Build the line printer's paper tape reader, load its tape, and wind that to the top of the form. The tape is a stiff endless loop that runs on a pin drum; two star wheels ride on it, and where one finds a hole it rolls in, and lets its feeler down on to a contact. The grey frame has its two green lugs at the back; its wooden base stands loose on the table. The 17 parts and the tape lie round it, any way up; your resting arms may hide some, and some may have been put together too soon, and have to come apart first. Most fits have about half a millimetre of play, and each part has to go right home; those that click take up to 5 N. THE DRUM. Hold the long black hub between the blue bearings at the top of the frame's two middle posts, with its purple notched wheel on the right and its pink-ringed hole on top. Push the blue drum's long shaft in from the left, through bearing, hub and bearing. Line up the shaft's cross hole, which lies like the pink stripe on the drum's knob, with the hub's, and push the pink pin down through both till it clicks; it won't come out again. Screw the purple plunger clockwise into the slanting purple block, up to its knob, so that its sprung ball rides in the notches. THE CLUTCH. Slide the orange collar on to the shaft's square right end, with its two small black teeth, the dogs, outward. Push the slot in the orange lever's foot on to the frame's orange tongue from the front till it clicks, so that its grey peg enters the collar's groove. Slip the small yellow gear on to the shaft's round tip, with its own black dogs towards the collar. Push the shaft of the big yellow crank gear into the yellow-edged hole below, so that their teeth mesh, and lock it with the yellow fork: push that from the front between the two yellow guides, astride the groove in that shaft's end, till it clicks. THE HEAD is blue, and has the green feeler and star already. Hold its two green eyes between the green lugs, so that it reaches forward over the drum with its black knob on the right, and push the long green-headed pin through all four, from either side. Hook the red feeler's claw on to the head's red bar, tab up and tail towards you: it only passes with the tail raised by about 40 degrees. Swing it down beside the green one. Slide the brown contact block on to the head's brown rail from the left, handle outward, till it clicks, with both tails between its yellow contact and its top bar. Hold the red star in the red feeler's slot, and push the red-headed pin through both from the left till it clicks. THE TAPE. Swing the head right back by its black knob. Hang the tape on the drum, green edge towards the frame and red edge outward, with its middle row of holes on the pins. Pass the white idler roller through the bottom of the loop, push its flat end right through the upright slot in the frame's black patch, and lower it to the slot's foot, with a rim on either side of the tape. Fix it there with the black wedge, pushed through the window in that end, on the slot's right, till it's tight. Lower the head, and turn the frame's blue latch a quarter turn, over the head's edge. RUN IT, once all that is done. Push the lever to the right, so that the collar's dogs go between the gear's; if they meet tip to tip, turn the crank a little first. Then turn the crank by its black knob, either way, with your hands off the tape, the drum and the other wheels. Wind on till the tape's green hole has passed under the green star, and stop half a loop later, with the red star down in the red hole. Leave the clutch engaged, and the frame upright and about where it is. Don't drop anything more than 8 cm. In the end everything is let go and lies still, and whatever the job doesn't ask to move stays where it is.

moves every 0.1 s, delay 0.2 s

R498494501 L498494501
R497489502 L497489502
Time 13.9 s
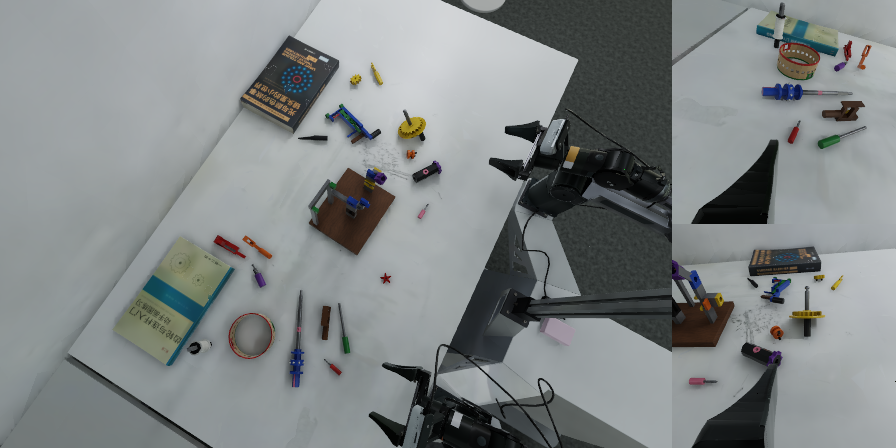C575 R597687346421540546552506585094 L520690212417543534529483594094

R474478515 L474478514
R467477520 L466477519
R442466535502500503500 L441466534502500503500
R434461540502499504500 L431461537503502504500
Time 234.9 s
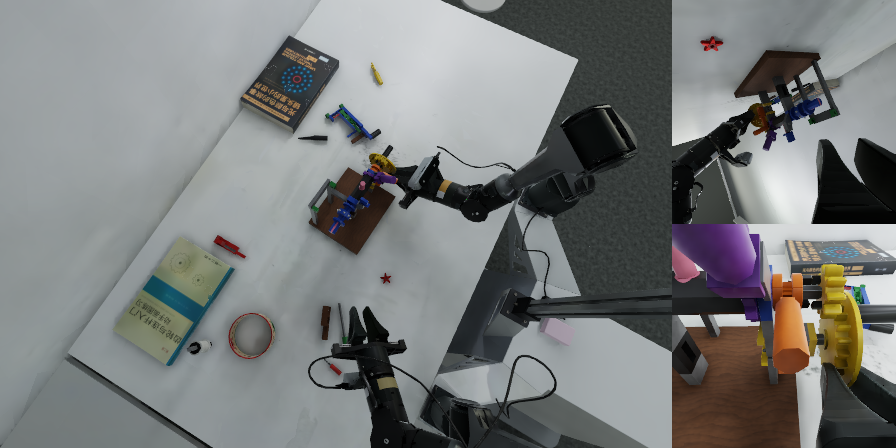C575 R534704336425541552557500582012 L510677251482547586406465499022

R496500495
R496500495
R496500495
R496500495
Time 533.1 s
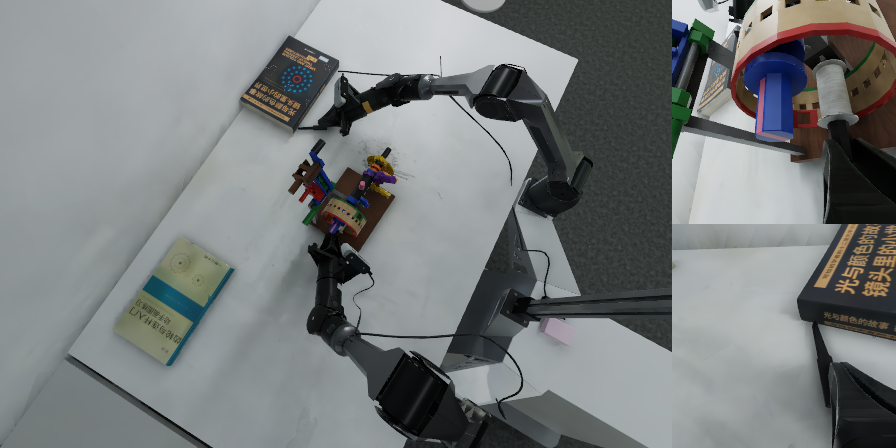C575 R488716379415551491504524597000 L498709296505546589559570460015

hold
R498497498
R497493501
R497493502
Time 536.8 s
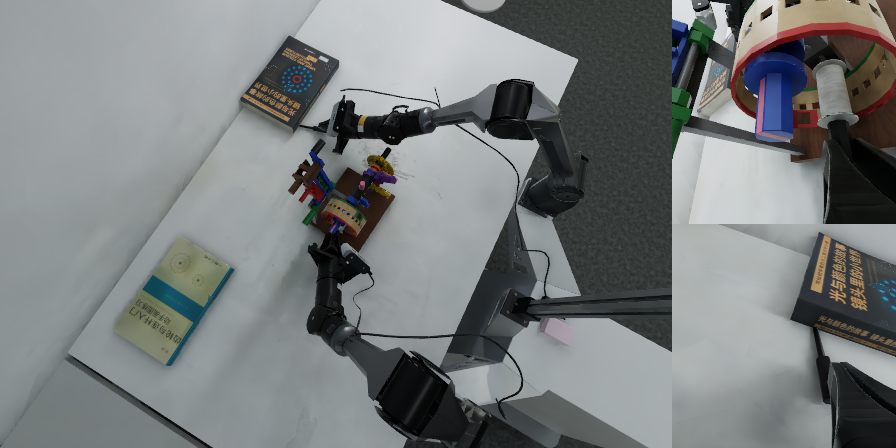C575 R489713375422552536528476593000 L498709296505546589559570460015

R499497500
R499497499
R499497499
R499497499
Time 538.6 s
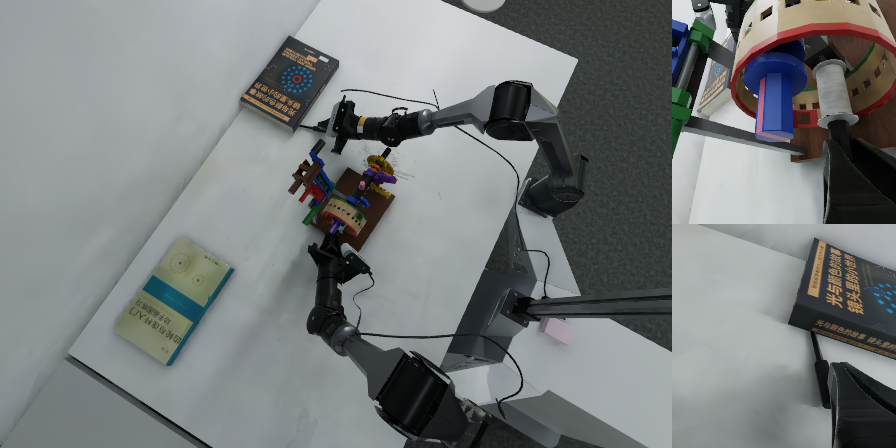C575 R488713375422550538530477593000 L498709296505546589559570460015

R501513499
R501511499
R501510499
R501509499
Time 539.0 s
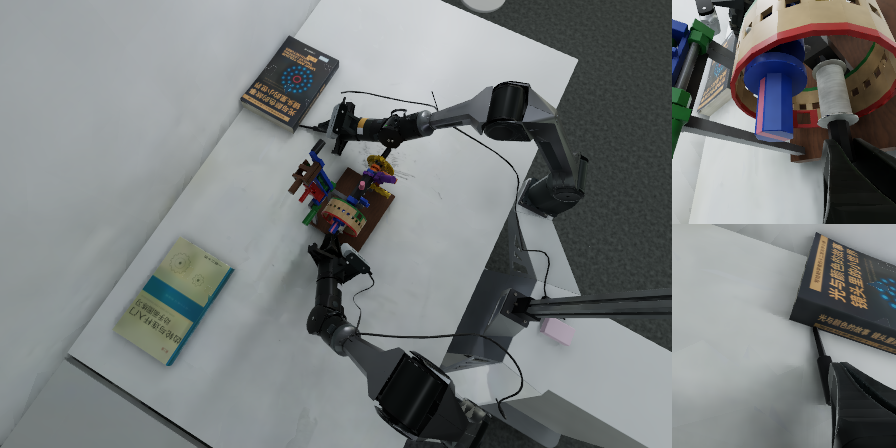C575 R488714375422550538530477593000 L498709296505546589559570460015

R501509499
R501508499
R501505500
R501504500
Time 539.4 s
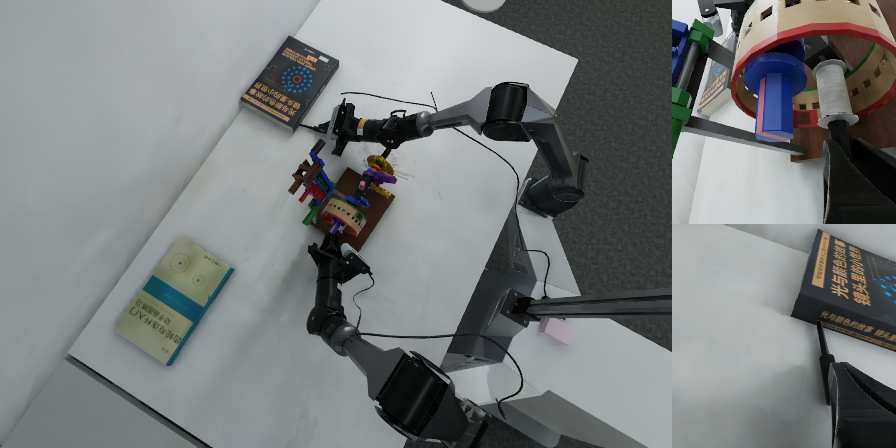C575 R488715375422550537529476593000 L498709296505546589559570460015

R501504500
R501504500
R501504500
R501503500
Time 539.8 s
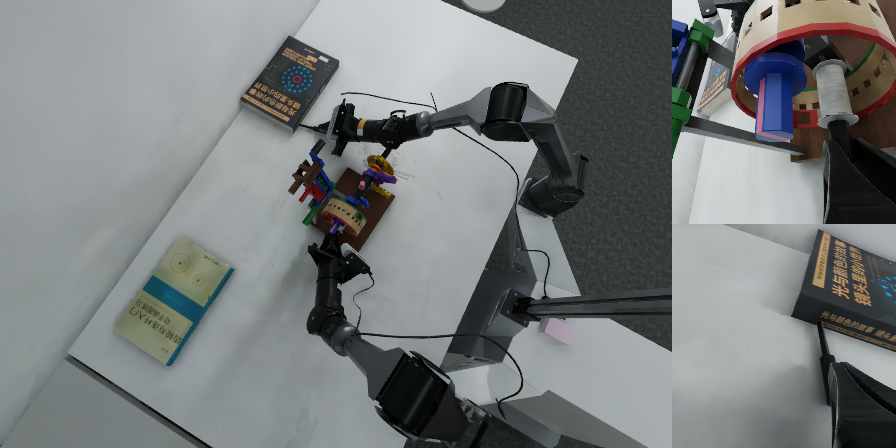C575 R488715375422550537529476593000 L498709296505546589559570460015

R501503500
R501503500
R501503500
R501503500
R501503499
R501503499
R501502499
R501502500
R501502500
R501502500
R500502499
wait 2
R500502499
R500501498
R500501497
R499500497
R499500496
R499500495
R499500495
R499500496
R500499498
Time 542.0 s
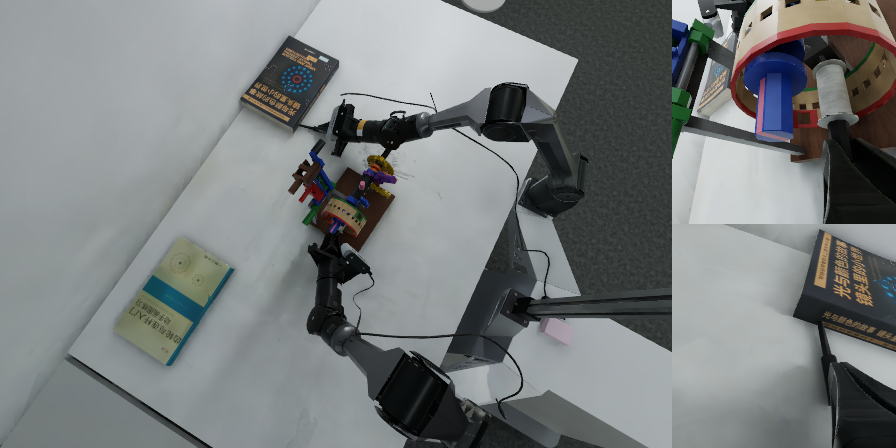C575 R488715374422550537529476593000 L498709296505546589559570460015

R500499498
R500499498
R500499498
R500500500
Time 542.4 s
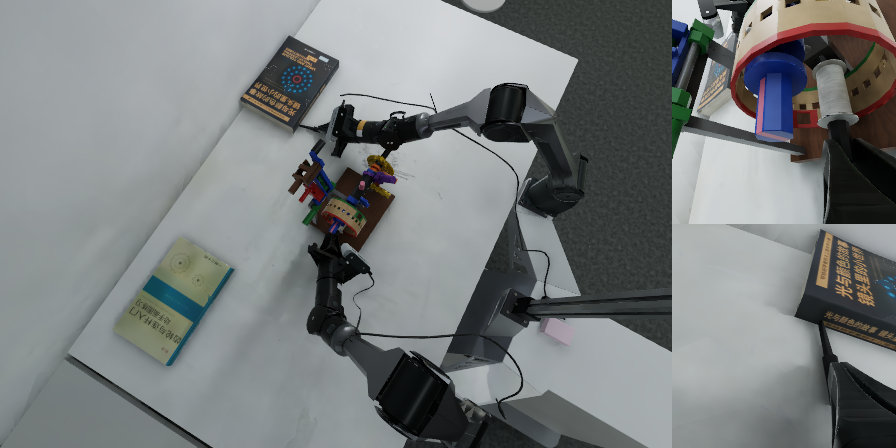C575 R488715374422550537529476593000 L498709296505546589559570460015

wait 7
R500500499
R499500498
R499500497
R499499496
R499499496
R499499497
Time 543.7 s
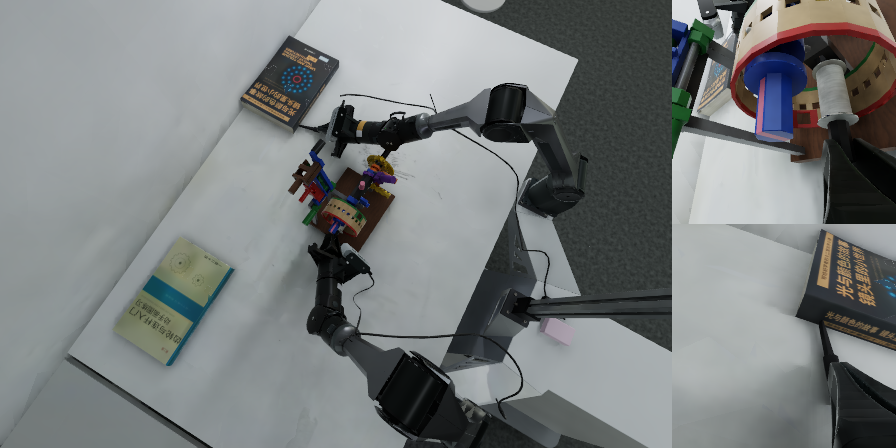C575 R488715374422550537529476593000 L498709296505546589559570460015

hold
R500498501
R500498501
R500498501
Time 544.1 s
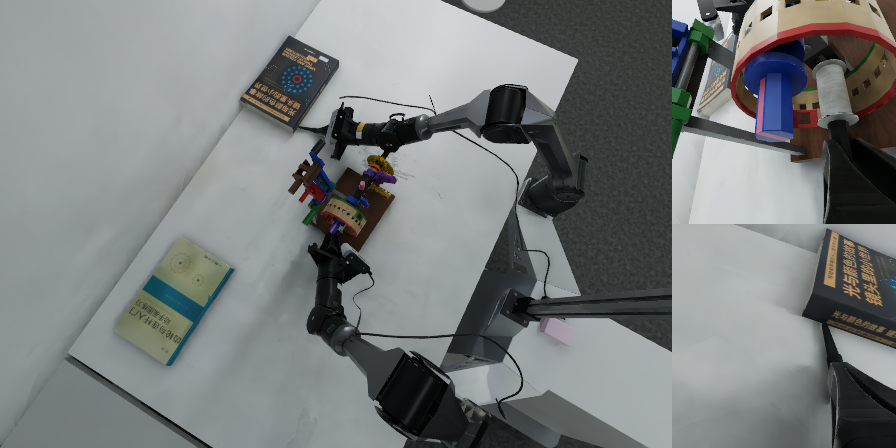C575 R488716372422551537528476593000 L498709296505546589559570460015

R500500500
hold
hold
hold
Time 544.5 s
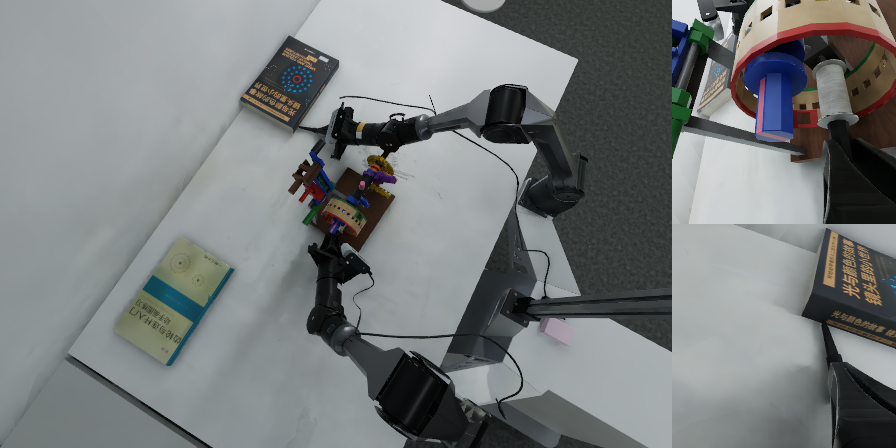C575 R488716373422551537529477593000 L498709296505546589559570460015

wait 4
R500498500
R500496500
R500495500
R500493500
R500492500
R500490500
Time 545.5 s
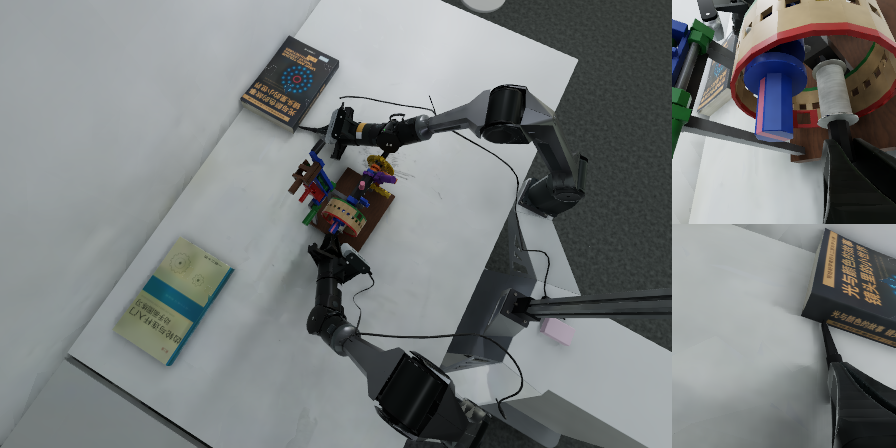C575 R488716373422551537529476593000 L498709296505546589559570460015

R500488500
R500486500
R500485501496499503514
R500484502493499505507
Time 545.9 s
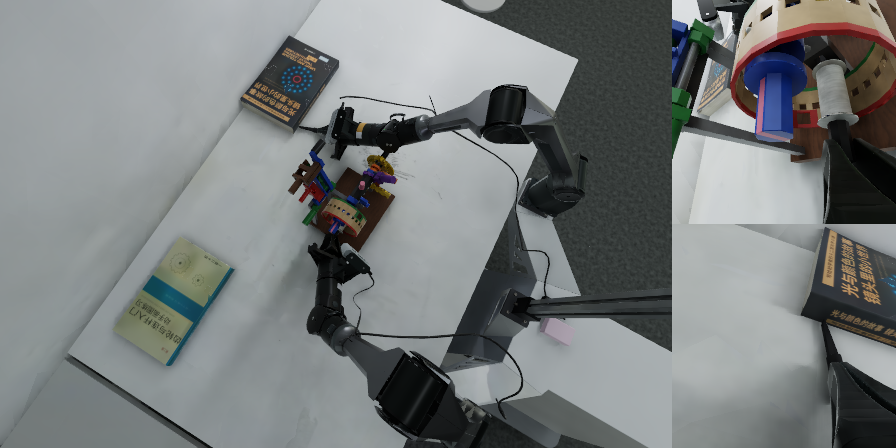C575 R488716373423551537529476593000 L498709296505546589559570460015

R499485502488499509515
R499484506486500512510
R499484506487500512521
R499485506490500511514
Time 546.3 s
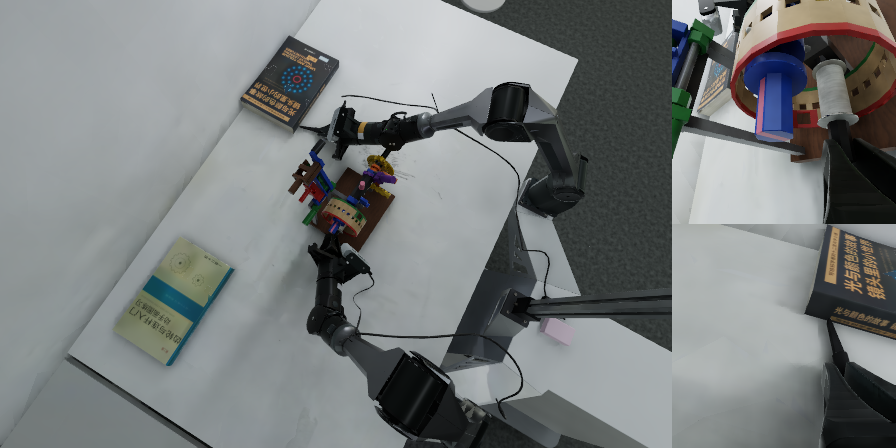C575 R489715372420551531529489595017 L498709296505546589559570460015

R498485504495500508508
R496485503498500506500
R496485502500500504500
R495485502501499504500
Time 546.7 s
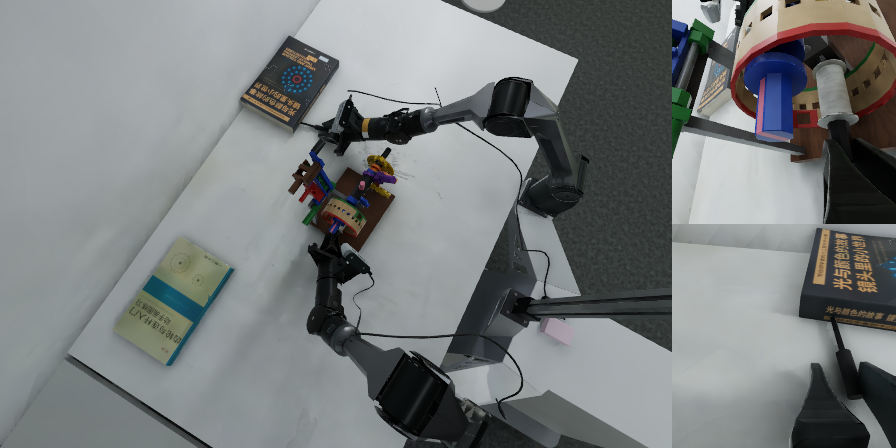C575 R490715373418550527532500595031 L498709296505546589559570460015

R495485502502499504500
R495485502502499504500
R496486502502499503500
R496486503502500503500
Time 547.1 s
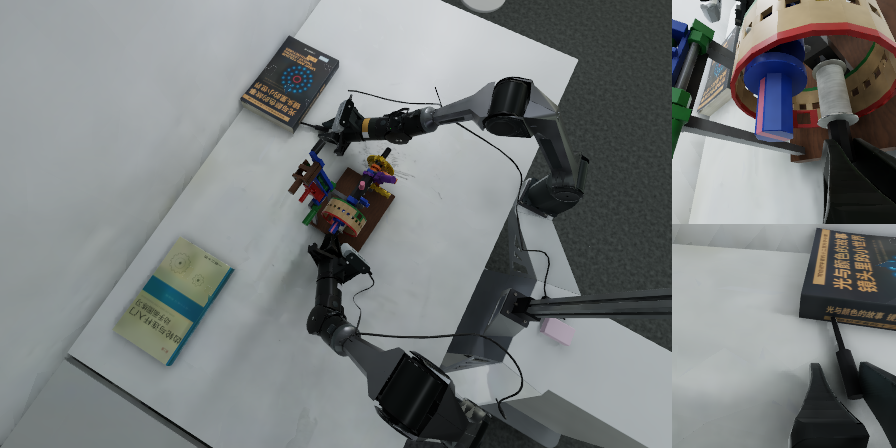C575 R489715373417549527531501595031 L498709296505546589559570460015

R497488503501500503500
R497489502
R498492502
R499496501
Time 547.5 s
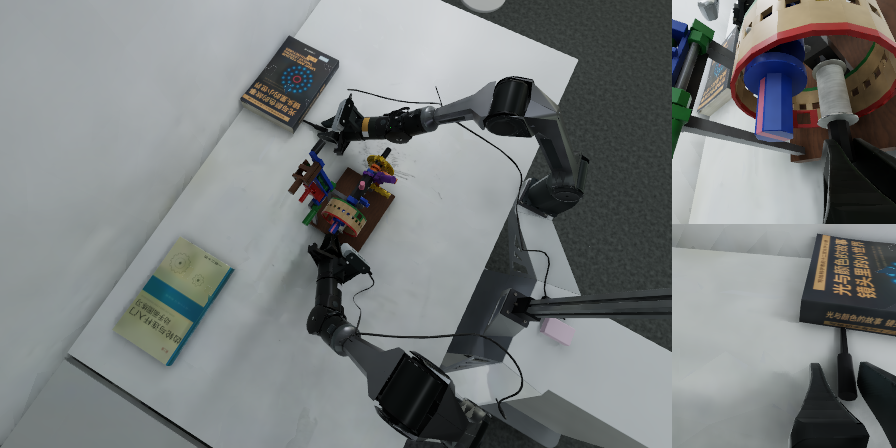C575 R489713373416548527531500595031 L498709296505546589559570460015

hold
hold
hold
R501498500498502498500 L500500500500500501516
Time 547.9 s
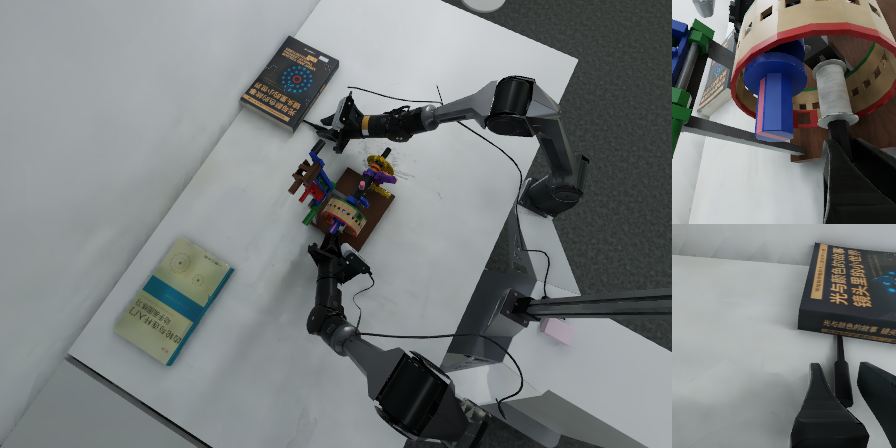C575 R489712373416547527531500595031 L498709296505546589559570460015

R503495501495504496500 L500500499500500501516
R506492501489507493500 L500499496500500501512
R509492500484510490500 L499497491
R511496499477512488500 L499494484
R512500499472512486500 L499490480
